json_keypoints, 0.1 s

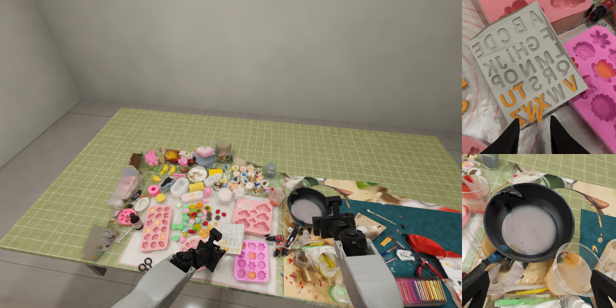R 586 -299 201, 76 -9 -64, 0 -99 15, 89. L 538 96 49, 50 -57 -66, -68 -72 12, 27. Base. Camera 155 59 952, 72 -1 -70, -1 -100 0
{"right": {"points": [494.8, -287.8, 278.0, 586.1, -244.8, 193.2, 586.5, -353.0, 209.3]}, "left": {"points": [478.0, 164.3, 127.8, 521.4, 78.8, 51.8, 553.6, 113.1, 46.3]}, "base": [0.0, 0.0, 0.000]}

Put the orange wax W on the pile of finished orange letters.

{"right": {"points": [494.8, -287.7, 278.0, 586.1, -244.7, 193.1, 586.5, -352.8, 209.2]}, "left": {"points": [480.2, 160.5, 125.9, 523.7, 74.6, 50.3, 556.1, 109.3, 44.7]}, "base": [-0.1, 0.2, 0.000]}
